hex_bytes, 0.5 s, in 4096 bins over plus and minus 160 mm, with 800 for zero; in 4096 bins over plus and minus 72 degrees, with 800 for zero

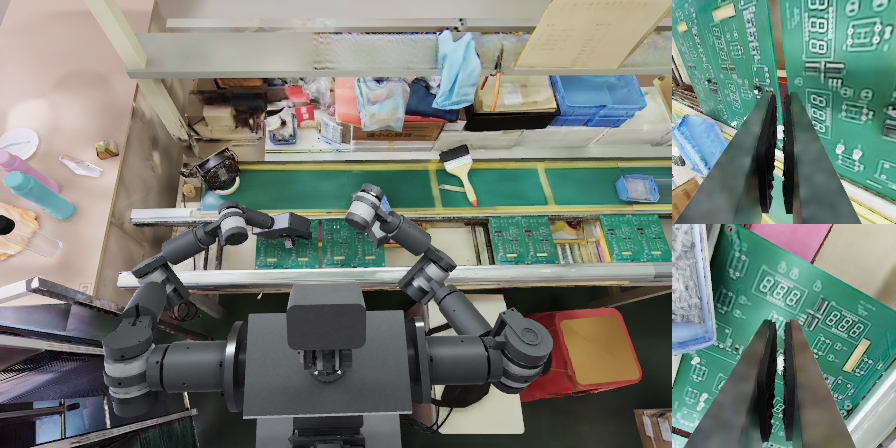R 128 1137 432, 8 100 5, 46 1 -89, 3. L -70 1144 419, 62 78 6, -78 62 9, 3. Camera 1302, 2 93 37, 100 -2 0

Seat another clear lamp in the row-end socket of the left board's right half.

79B8DD9437AA847A88FE072AC636214977D3792FFF
